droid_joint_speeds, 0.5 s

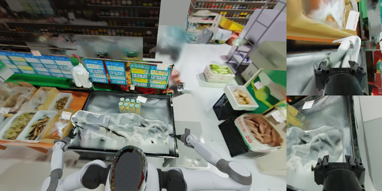R joints -123 -8 51 109 117 -23 5, 418 -325 117, 43 38 -82, 0 -91 -42, 56. L joints 98 -35 -54 -61 -136 29 -5, 424 735 54, 81 11 -58, 59 -6 81, 78. Camera -54 -49 1323, 63 4 -77, 7 -100 1

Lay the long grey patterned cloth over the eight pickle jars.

[0.00, 0.00, 0.00, 0.00, 0.00, 0.00, 0.00, 0.46, -0.01, 0.00, 0.03, 0.05, 0.02, 0.03, 0.09, 0.21]
